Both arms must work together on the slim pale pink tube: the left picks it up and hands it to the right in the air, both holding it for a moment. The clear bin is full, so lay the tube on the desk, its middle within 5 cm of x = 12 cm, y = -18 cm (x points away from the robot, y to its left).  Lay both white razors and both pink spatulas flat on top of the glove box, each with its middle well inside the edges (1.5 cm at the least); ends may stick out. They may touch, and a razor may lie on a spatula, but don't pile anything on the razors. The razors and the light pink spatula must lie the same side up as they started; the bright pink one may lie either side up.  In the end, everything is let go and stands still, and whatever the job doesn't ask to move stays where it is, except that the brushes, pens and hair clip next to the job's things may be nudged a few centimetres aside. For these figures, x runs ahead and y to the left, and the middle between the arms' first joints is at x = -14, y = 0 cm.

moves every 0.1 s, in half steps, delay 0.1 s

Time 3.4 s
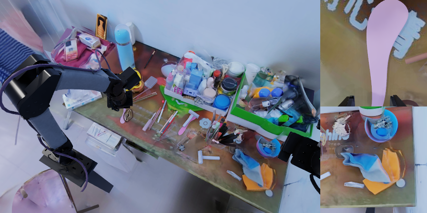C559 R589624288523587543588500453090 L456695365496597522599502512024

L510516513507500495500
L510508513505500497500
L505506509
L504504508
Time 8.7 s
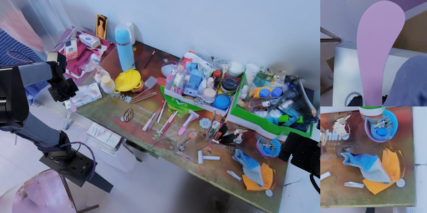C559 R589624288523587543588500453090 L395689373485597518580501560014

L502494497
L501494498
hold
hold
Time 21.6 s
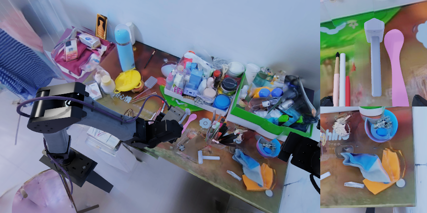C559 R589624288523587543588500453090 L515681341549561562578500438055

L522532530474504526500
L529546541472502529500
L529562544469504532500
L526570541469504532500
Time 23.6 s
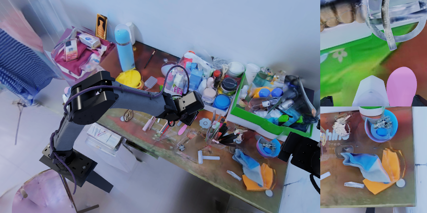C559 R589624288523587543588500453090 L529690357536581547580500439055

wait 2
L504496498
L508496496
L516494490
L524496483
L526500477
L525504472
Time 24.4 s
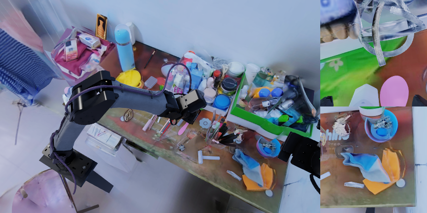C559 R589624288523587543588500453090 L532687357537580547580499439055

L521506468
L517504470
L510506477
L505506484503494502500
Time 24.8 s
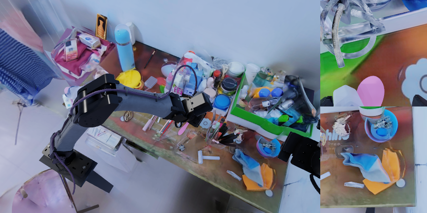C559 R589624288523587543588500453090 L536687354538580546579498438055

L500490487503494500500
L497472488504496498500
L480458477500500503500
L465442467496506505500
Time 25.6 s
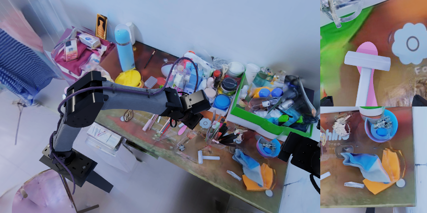C559 R589624288523587543588500453090 L529679346535588532569499428055

L438496466478524521500
L461502466487516513500
L476498473492510507500
L483494479495506503500
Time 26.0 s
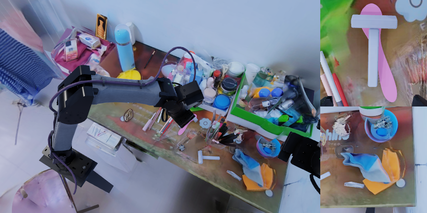C559 R589624288523587543588500453090 L522679344529594519561497421055

L487490484
L488488486
L490488490
L495490493
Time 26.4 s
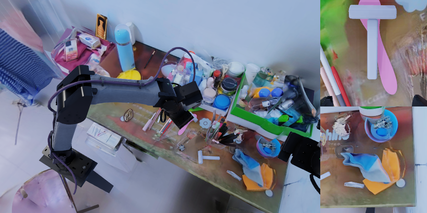C559 R589624288523587543588500453090 L520678343528595517560497420055

L498496499
hold
L498504499
hold
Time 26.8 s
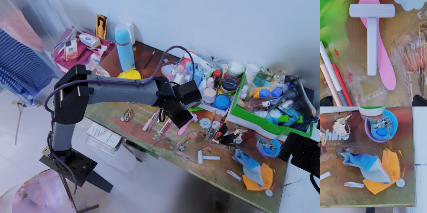C559 R589624288523587543588500453090 L520677342528595517560496420055

hold
hold
L529510518509502492471
L557518535517504482471
L573550543518504481483
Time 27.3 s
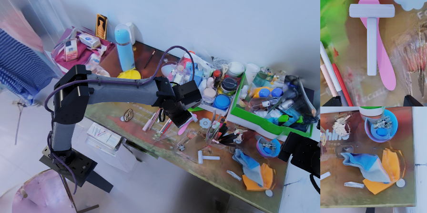C559 R589624288523587543588500453090 L521677343530594517559496420035

L579588548517502485500
L549610534511500496500
L524608522508498503500
L510570516507498501500
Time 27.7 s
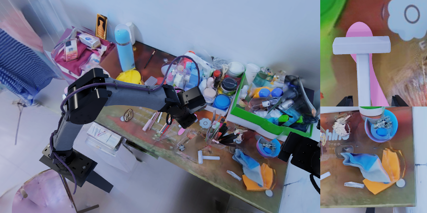C559 R589624288523587543588500453090 L528689346534592520557497418027

L509546515506498499500
L507532513
L507528513
L503528512
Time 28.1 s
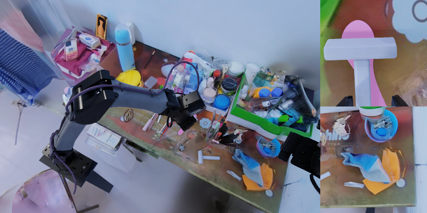C559 R589624288523587543588500453090 L529693346534592521557497418027

L501528511
L501530511
L500530510
L500526510
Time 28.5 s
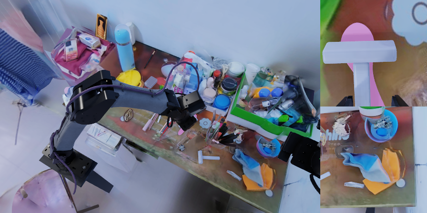C559 R589624288523587543588500453090 L529694346534591521557498418027

L499512507
L502500507
L501496506
L500498503
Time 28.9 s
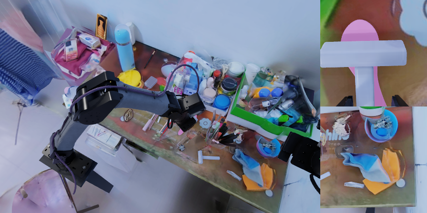C559 R589624288523587543588500453090 L529697347533592522558499418027

hold
hold
hold
L498502503500500500493
L495504506500500500493
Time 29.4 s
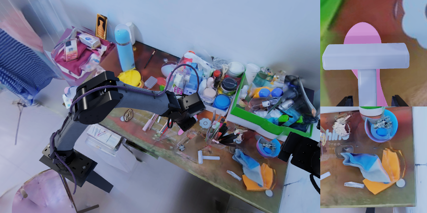C559 R589624288523587543588500453090 L529697348533591523558499418027

L497504508500500500486
L499502504500500500488
L506484502500500497490
L510466500502500494493
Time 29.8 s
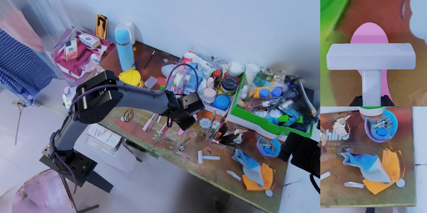C559 R589624288523587543588500453090 L529697349533591523558500419011

L506424502501500493495
L499382504502500491495
L458350502493496489490
L422332499486490486490
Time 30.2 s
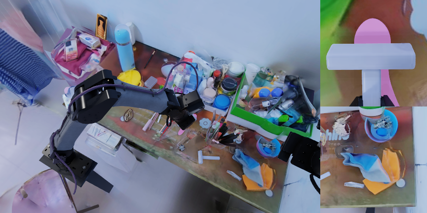C559 R589624288523587543588500453090 L528695349532592523558500419011

L363354508483478492490
L319398515480470502490
L305436523483462509490
L311452531485458509490
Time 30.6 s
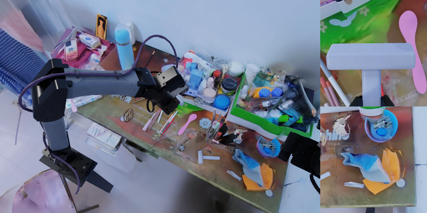C559 R589624288523587543588500453090 L507670354534591524568494426011

L323456533489454507490
L327456534492452504490
L330460528495448503490
L328466524495446503490
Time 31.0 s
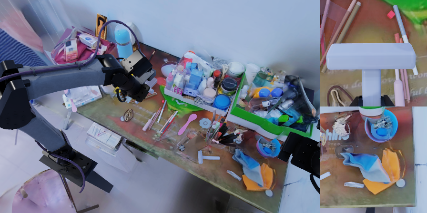C559 R589624288523587543588500453090 L478664363525593528584494446011

L341466532504442498490
L353462544512440492490
L353468546517436491490
L347472544519434492490
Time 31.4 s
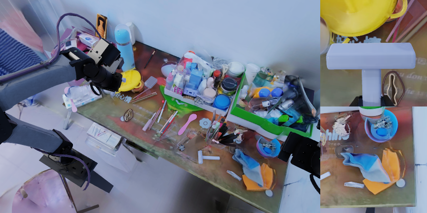C559 R589624288523587543588500453090 L452659370516591537597494475011

L339488538521430493490
L336498536521426496490
L337518534522428497490
L341528539524430499490
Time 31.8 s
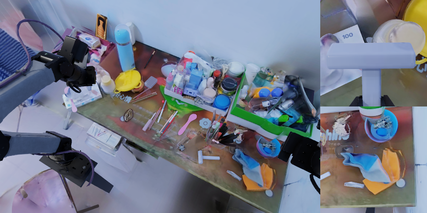C559 R589624288523587543588500453090 L424660376499588547599494513011

L357558529518438499490
L372580523513444500490
L418590504500464500490
L454590487491478498490
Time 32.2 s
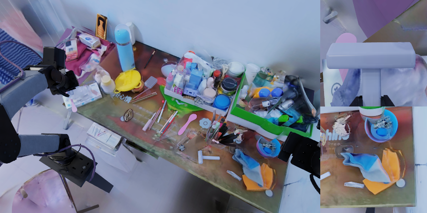C559 R589624288523587543588500453090 L399673376481588545588495546011

L486558486494490498490
L496538489496494499490
L499522494498496499490
L501518493497496498490
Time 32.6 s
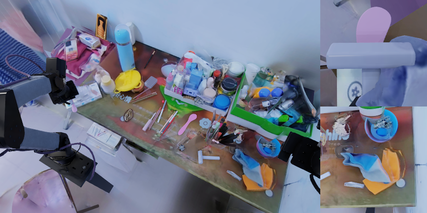C559 R589624288523587543588500453090 L396684372479591537586499551011

L499510494
hold
hold
hold
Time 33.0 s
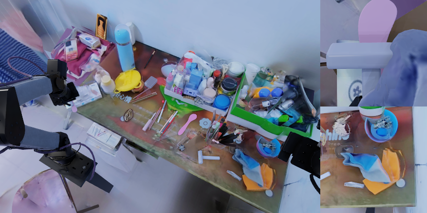C559 R589624288523587543588500453090 L395687371479592534586500552011

hold
L503498500501498498518
L503498500501498498518
L503472510508498499515
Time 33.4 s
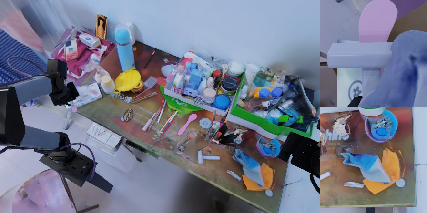C559 R589624288523587543588500453090 L395687371479591534585500552013

L501444518516500500500
L520422516511508499500
L540410511504514498500
L592436487481530492500
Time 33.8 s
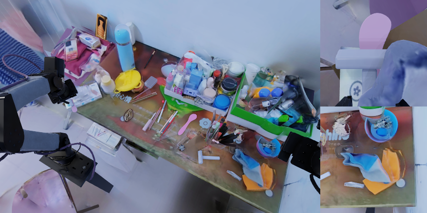C559 R589624288523587543588500453090 L396680373479589540585497552028

L636470455457544486500
L664494439447550486500
L666502436448550489500
L668500450460548496500
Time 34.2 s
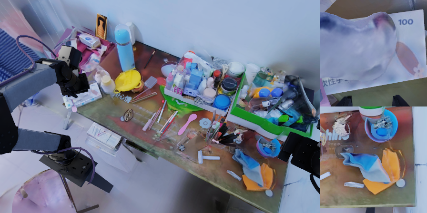C559 R589624288523587543588500453090 L417674372492595531595498531028

L667496467473548499500
L668500473480548502500
L666504471485546503500
L664506464488544503500
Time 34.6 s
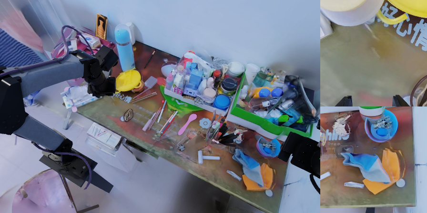C559 R589624288523587543588500453090 L443674369499598521600500505028

L663506459492542504500
L663504453494540501500
L664502449497538500500
L661500442500536497500
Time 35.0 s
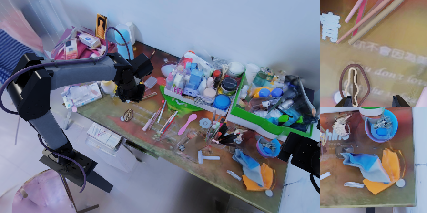C559 R589624288523587543588500453090 L475676363504598517597500476028

L662498438501534496500
L661498426503534492500
L662498419504534488500
L643504414503532490500
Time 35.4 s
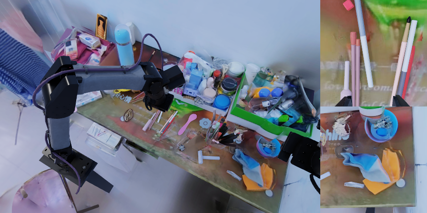C559 R589624288523587543588500453090 L503676353513597518590496457028

L628506413502532491500
L582516435501522498500
L545524457499514504500
L513522477498506506500
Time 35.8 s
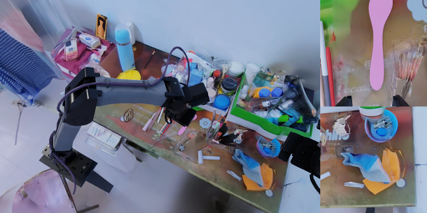C559 R589624288523587543588500453090 L521677341520596517582493444028

L503514492498502506500
L501504496
L501502496
L502502494
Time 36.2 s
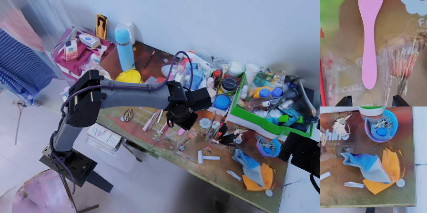C559 R589624288523587543588500453090 L523680338519597516581493442028

L501502496
L501504496
L498504496
L498504496
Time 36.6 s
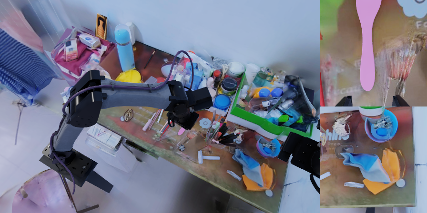C559 R589624288523587543588500453090 L524679339519597516581494442028

L498502496
hold
hold
hold
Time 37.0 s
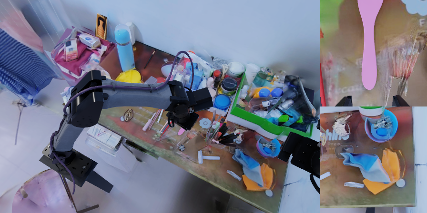C559 R589624288523587543588500453090 L523680338518597516581494442028

L513512510507504498500
L524526522511504496500
L526564526511504499500
L526596528510504503500
L512594520509504505500
L499580514506502505500
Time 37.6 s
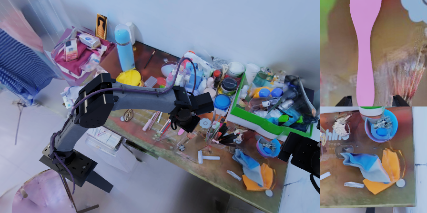C559 R589624288523587543588500453090 L526690340517597517580496440028

L494548511506502502500
L498526512507502501500
L498516512507502501500
L496514512506500502500
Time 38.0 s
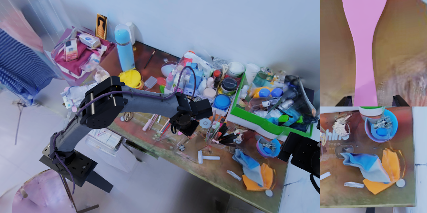C559 R589624288523587543588500452090 L526697340515597517580498440028

L493514509
L493512509
L493512509
L493512509
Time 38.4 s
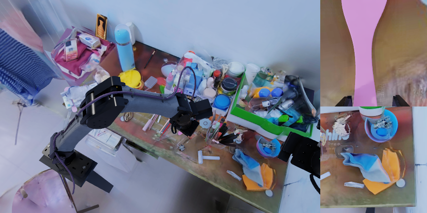C559 R589624288523587543588500452090 L526697340515597518580498440028

L494512508
L493510505
L496504505
L498502503
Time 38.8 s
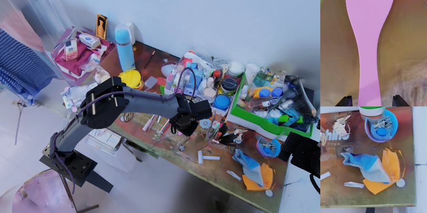C559 R589624288523587543588500452090 L526698341515597519580500440028

hold
hold
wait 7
L498504503500500500485
L498504503500500500485
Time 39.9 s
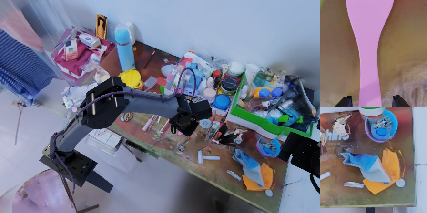C559 R589624288523587543588500452090 L526698341515597520580500440025

L496504502499500502491
L496504499
L498500499
L503496500498500499500
L508456499499500494506
L515416497500500490500
L488386498497498495500
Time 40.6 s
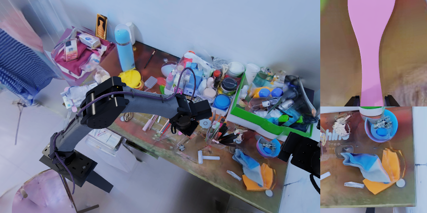C559 R589624288523587543588500452090 L526698341515597520580500440017

L469356501494496498500
L433356523490490497500
L407372543485486496500
L373402560483482496500
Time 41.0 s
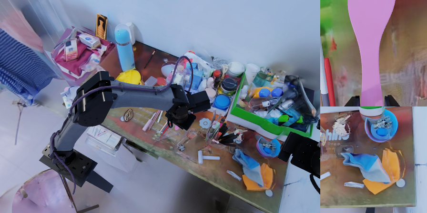C559 R589624288523587543588500452090 L521688343512597520581502441017

L349430564483480499500
L346432564489476494500
L355422563496474489500
L367404568507470478500
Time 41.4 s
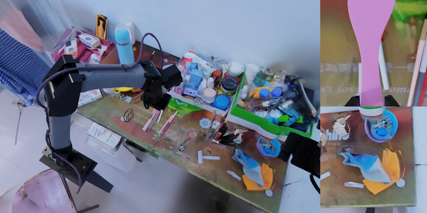C559 R589624288523587543588500452090 L493678358507598516590500457017

L373396573517468472500
L369394572525466472500
L367394573532464472500
L360410567534462476500
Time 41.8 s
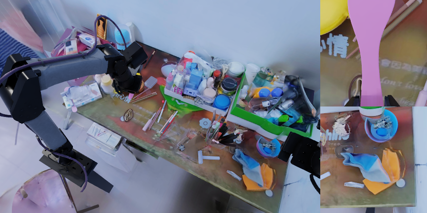C559 R589624288523587543588500452090 L467666371511596525597495477017

L351424565538460482500
L351468558530456488500
L358502556522454492500
L380562548507458498500
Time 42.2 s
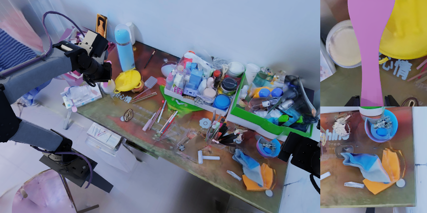C559 R589624288523587543588500452090 L439661380507592540600491504017

L398604544496462499500
L437612519486476502500
L464602497483488502500
L492556494491498498500
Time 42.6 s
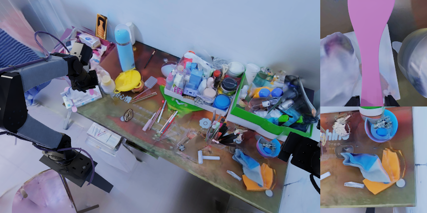C559 R589624288523587543588500452090 L420681381494596529596498527017

L502526497497500498500
L508508503501502496500
L507504501500502497500
L508498503
